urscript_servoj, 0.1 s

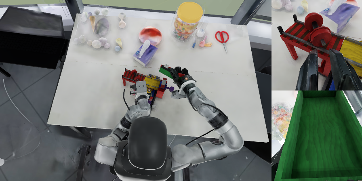R joints -92 -89 66 -23 -36 -7 31, 373 -129 273, 87 33 -35, -11 85 51, 69. L joints -39 -4 -22 -17 -40 52 76, 364 43 123, 89 22 -39, 24 -97 0, 15. Camera -41 37 993, 39 2 -92, 9 -100 2
servoj([-1.5998, -1.5619, 1.1488, -0.4066, -0.6352, -0.1164, 0.5473]) # right
rq_move(48) # right
servoj([-0.6786, -0.0629, -0.3812, -0.2889, -0.6906, 0.9068, 1.3249]) # left
rq_move(209) # left

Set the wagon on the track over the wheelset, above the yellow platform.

rq_move(97) # right
servoj([-0.6864, -0.0621, -0.3867, -0.2857, -0.6816, 0.8977, 1.3238]) # left
rq_move(212) # left
